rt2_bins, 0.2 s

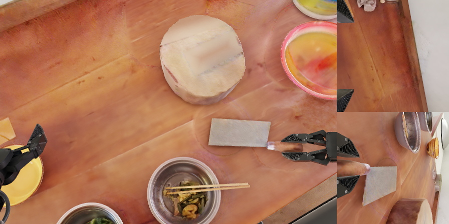R 226 -317 47, 40 80 -44, 89 -46 -1, 33. L 480 337 271, 78 -22 -59, -26 -97 2, 108. Camera 178 85 893, 31 -12 -94, -37 -93 0

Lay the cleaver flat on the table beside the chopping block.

0 128 128 120 128 128 128 255 128 128 128 128 128 128 0
